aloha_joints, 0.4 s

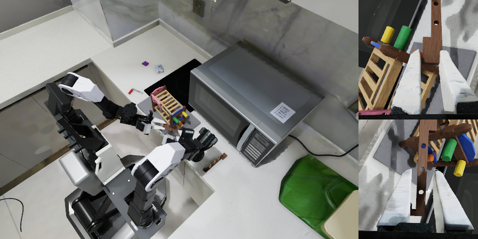R joints 1 108 -56 14 52 -117, 333 -187 147, 25 79 -56, 64 30 71, 27. L joints -59 124 -54 -50 13 38, 311 -93 131, 67 -66 -35, -66 -31 -68, 21. Camera 37 -514 989, 35 39 -85, 74 -67 0
[-1.038, 2.167, -0.948, -0.870, 0.228, 0.664, 0.21, 0.021, 1.890, -0.985, 0.239, 0.900, -2.045, 0.27]

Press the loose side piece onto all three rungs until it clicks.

[-1.038, 2.167, -0.948, -0.870, 0.228, 0.664, 0.00, 0.061, 1.916, -0.963, 0.165, 0.880, -1.997, 0.28]
